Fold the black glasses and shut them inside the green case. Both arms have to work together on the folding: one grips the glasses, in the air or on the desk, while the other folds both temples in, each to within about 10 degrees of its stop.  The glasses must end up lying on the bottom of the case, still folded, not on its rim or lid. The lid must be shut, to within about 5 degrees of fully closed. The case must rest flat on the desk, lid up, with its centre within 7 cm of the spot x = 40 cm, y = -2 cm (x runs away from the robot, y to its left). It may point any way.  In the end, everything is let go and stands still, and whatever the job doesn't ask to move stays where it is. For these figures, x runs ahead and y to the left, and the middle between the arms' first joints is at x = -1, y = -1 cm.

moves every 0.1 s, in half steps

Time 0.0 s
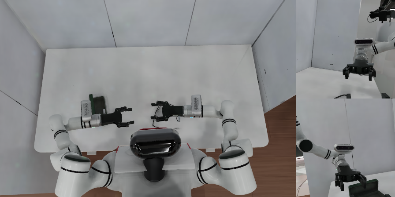C570 R500781332401510503504512599059e580747283 L478783327598510517518487403059e421747276

R500504500489500489467 L490504499499500510467
R498506498477502479467 L480508499497500520467
R500510498475504474478 L476510497499502522478
R502512498475504474495 L476512497499502522495
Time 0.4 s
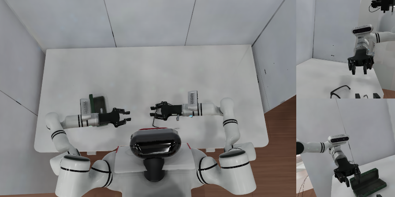C570 R499782332403524502509529595027e582748280 L475785327596523516519488403027e421748272

R502512498477504475500 L472512498497500524500
R502512498477506475500 L472512498499500524500
R502512496478508473500e532486500 L472512498499502524500e477494483
R502510496478510473500e532484506 L472510498497502524500e475492484
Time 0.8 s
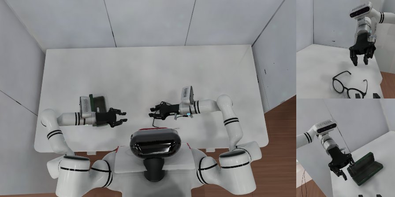C570 R499783331409541500520544587027e587746280 L470787326591539514520489403027e419748269

R504510498480512473500 L470508500499500524500
R504510500482512473500 L472510498499500524500
R502510498481512475500 L472512498499502522500
R502510498481514475500 L472512498499502522500
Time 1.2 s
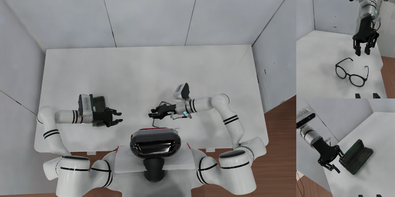C570 R499785330418558501538553576027e590743283 L464789326583554513521491403027e416747268

R500508496482516473500 L472510498497502524500
R500508496484516473500 L472508498497502524500
R500508496486516473500 L472510498499502524500
R502508496486516473500 L472510498499502524500
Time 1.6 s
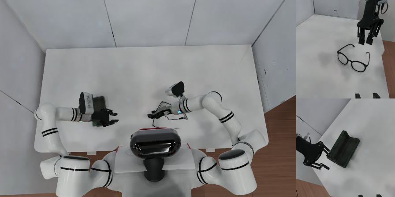C570 R499787329431572502558554561027e589741289 L458791326573567511522492403027e414745268

R500508494487518475500 L472510496497502524500
R498508494487518475500 L474508498499502524500
R498506492487520475500 L474508498499502524500
R496504494489520475500 L472508498497502524500e480486505
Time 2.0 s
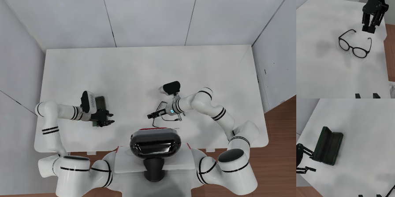C570 R500788328446584504576548544027e583739296 L453793326561579509523494403027e412744269

R496506492491522475500 L472508498497502524500e478484507
R496506492493522476500 L470508502499502524500
R497506490493522476500 L472508502499502524500
R496504492493524476500 L472506500499502522500
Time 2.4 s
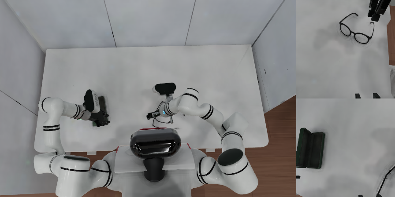C570 R500790327462592507590535525027e574737303 L447794326547588507523496403027e409742272

R497504490495524476500 L472506498499502522500
R497506490497524476500e448476535 L472508498499502524500
R495506490497526478500e450472535 L472508500499502524500
R498504492499524478500 L472508500497502524500e483482517
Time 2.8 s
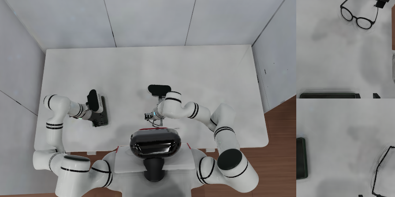C570 R500791325480598510598520504027e563733309 L442796325532595505523497403027e408740274

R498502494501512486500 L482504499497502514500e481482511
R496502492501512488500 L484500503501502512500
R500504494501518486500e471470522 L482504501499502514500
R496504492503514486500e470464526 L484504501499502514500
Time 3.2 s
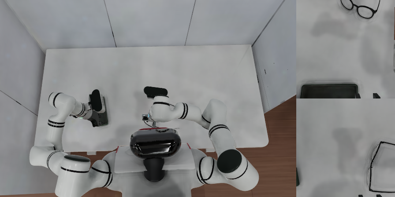C570 R499792324491599512599510492027e555730312 L438797325523597504522499402027e406738276

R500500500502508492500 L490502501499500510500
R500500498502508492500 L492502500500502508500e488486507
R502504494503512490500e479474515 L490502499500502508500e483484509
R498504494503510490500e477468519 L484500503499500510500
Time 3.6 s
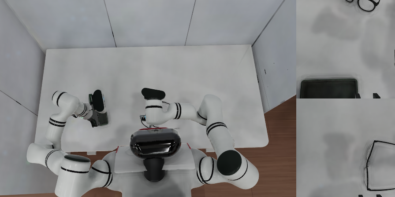C570 R499793323498599514599504484027e551726314 L436798325517599503522499402027e404736278

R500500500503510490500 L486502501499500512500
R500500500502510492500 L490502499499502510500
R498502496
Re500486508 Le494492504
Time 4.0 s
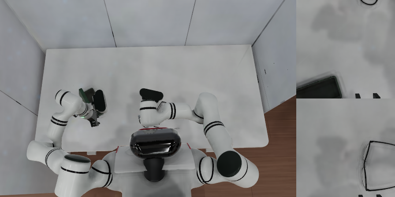C570 R499793323503599515598500479027e547723315 L435798325512599503521500402027e405736279

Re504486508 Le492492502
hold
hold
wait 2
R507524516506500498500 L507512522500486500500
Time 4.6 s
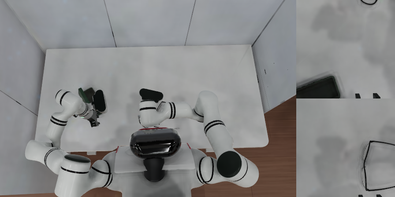C570 R499794323503599516598500479027e548722316 L435799326511599503523500403027e404735280

R514548531512500499500 L511524545500472500500
R512544527510500499500 L514522541500478498500
R510544527510500499500e510500503 L514524537500480498500
R512554531512500497500e508500502 L511530543500472500500
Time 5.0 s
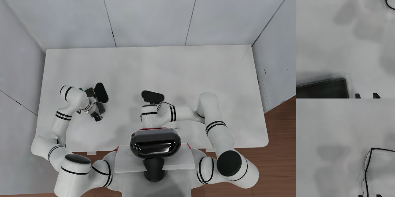C570 R502803329505597524598500479027e550724316 L436804334511599505541500409027e408736283

R512540529510500497500 L512522535500478500500
R505530516 L504534532500486500500
R500530506502500500500 L494550532500486500500
R500528504 L492544526500488500500
